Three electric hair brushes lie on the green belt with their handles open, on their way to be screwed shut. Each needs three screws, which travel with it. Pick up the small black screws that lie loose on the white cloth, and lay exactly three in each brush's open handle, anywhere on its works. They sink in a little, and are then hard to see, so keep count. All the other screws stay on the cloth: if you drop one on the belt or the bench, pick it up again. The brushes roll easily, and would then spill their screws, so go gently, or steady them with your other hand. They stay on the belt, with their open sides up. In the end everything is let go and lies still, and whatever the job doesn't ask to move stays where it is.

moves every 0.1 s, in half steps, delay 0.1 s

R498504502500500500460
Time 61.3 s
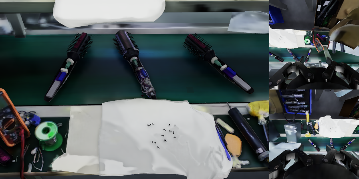C551 R596620352500588548400500499088 L409620346497588548400499496088

R494508502498500500460
R477530513494500500460
R461550522492500500460
R434584535486500501460
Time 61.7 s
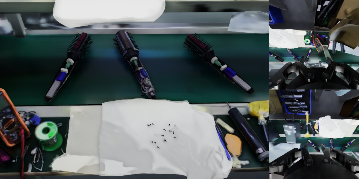C551 R593623353500589546400500499052 L409620346497588548400499496088

R420600542484500501467
R406616547480498501477
R408616549480498499493
R408616549480498499500
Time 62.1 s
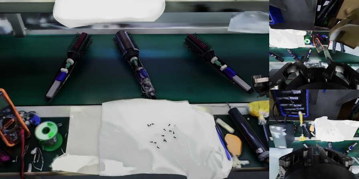C551 R579640361500593537400500499014 L409620346497588548400499496088

R408616549480500499500
R406616547482500501500
R406618549480500501500
R406616549480500499500
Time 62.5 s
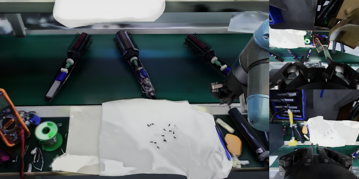C551 R562661369500597525400500498014 L409620346497588548400499496088

R408614551480500499500
R406612549482500499500
R408614549482498501500
R408612549482498499500
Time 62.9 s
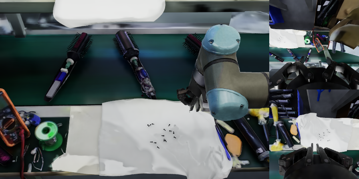C551 R545682378500599513400500498014 L409620346497588548400499496088

R412608548482498499500
R428588540484500499500
R443570531488500501500
R469540518494500500500
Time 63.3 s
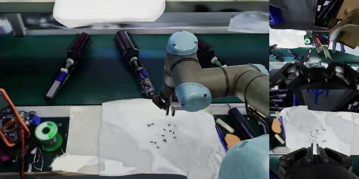C551 R530700386500600502400500497014 L409620346497588548400499496088

R482522509
R496506502
R498502502
hold
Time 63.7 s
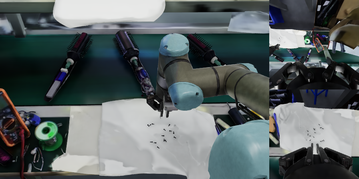C551 R527704388500600501400500497014 L409620346497588548400499496088

hold
R498502496498498500500
R498504492498494500500
R492512464498472500500
R489520440500454500500
R482528411500432500500
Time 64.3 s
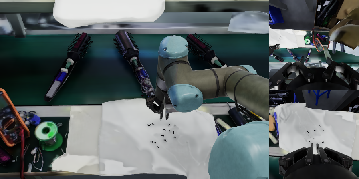C551 R526706384500600499401500487014 L409620346497588548400499496088

R479534401500424502500
R481538405500428502500
R484538419500438502500
R489530448500462500500
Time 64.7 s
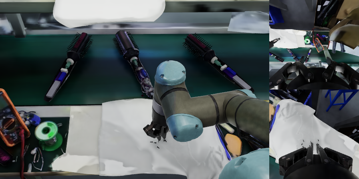C551 R523712367500600499416499446014 L409620346497588548400499496088

R492524468500476500500
R497514488502492500500
R500510492
R500504498
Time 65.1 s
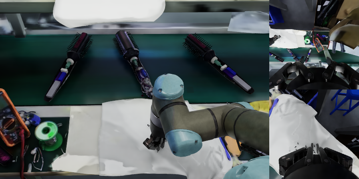C551 R522716362500600500425500434014 L409620346497588548400499496088

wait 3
R500502500
R500504500
R500504500
R500506498
R500506498
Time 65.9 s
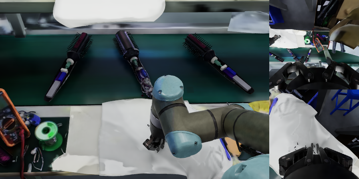C551 R522717362500600500425500434014 L409620346497588548400499496088

R500506498
R500504500
R500506500
R500506500
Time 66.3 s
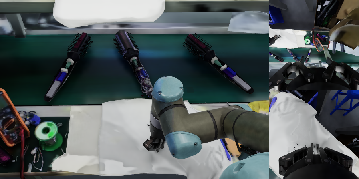C551 R522718362500600500425500434014 L409620346497588548400499496088

R500506500
R502504498
R500500500
hold
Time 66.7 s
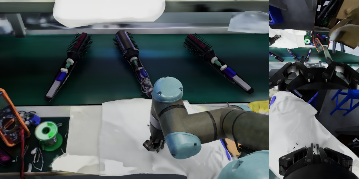C551 R522718362500600500425500434014 L409620346497588548400499496088

hold
R500496500
R500494500
R500492500
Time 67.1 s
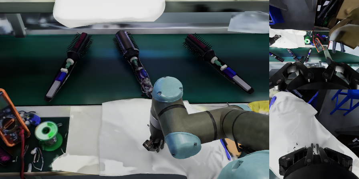C551 R522718362500600500425500434014 L409620346497588548400499496088

R500494500
R500496502
R500500502
R500500502502500500486
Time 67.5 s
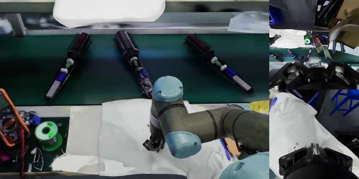C551 R522718362500600500425500434014 L409620346497588548400499496088

R500500500500500500486
R500500498500500500486
hold
hold
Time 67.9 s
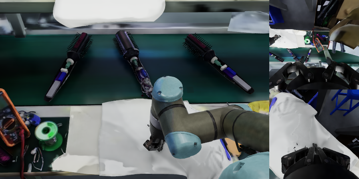C551 R522718362500600500425500434003 L409620346497588548400499496088

hold
hold
R502484502 L504502502500500500460
R504468506 L508506502500500500460
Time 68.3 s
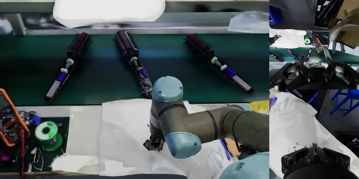C551 R522717362500600500425500434003 L409620346497588548400499496087

R521460521 L533524510496504500460
R536462534 L553540517494506500460
R559470555 L588566532490510502460
R571474567 L606580537488510503468
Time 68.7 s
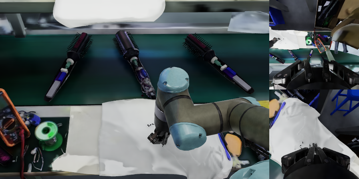C551 R526711366500600500425500434003 L416625348498589546400499499039

R582486578 L624590542486512503482
R582494576500502500497 L624592542486512503500
R582500578 L624592542486512503500
R584500576 L624594542486512503500
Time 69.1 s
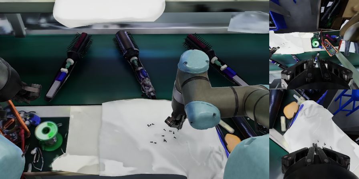C551 R540708379500600501424500435003 L437641355500592538400497506014

R584502578 L626592542484512503500
R584502576 L626594540484512503500
R582502576500502500497 L624590540486512503500
R584500576 L624590542486512501500
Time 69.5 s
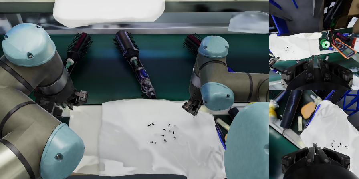C551 R555708393500600501424500435003 L460658363501596529401496514014

R582500576 L626590542486514503500
R584502576 L626592542486514503500
R582502576498502500497 L626592540486514503500
R584502576 L624592542486512501500
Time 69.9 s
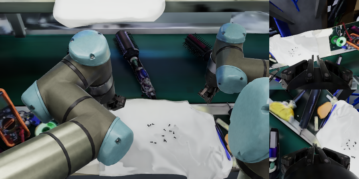C551 R570708407500600501423500436003 L482674370501598521403496523014

R584502576 L626590542486512503500
R584502576 L626590542486512503500
R584502576 L626590542486512503500
R584502576 L624592542486512501500
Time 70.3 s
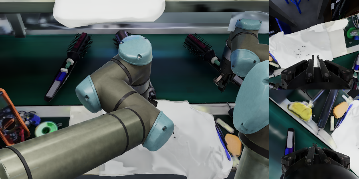C551 R585708420500600500423500436003 L505691378501599512405497530014

R582504574500502500497 L622590540486512503500
R580504572 L620588538486512503500
R565506559 L598572529488510503500
R552506545 L577558524492508500500
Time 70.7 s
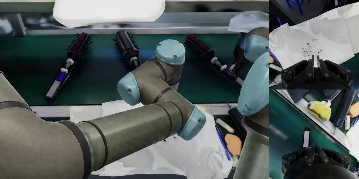C551 R600708434500600500422500437003 L526706386500600503407499537014

R529506525 L543532512496506500500
R517506515 L524518507
R504504504 L506506500
R502504502 L504504500
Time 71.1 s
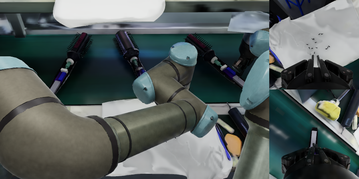C551 R605709438500600500422500437003 L534712388500600501408500540014

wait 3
R504506500500504500497 L502504494
R504512500500508500497 L500506492
R506520500500510500497 L495518482
R506526500500510500497 L493524476
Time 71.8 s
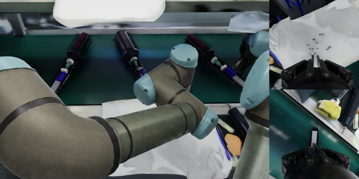C551 R606710439500600501421500439003 L534714387500600500408500540014

R506524500500506500497 L495522478
R502520500 L498512490
R500512500498502500514
R500508500498502500511
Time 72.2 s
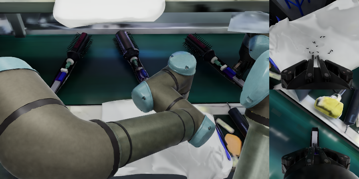C551 R606714439500600501419500442003 L533717384500600500408500540014

R500502500498500500511
hold
hold
hold
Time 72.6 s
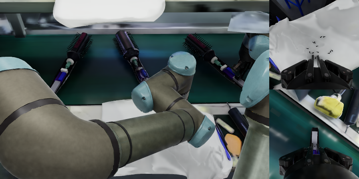C551 R606714439500600500418500442014 L533717384500600500408500540014

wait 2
L500502500
L500504500
L500506500
L500506500
L500506500
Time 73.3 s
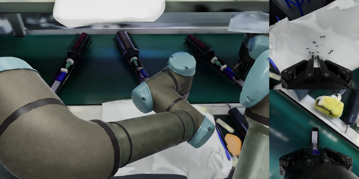C551 R606714439500600500418500442014 L533718384500600501408500540014

L500500500
hold
L498498500
L500496500
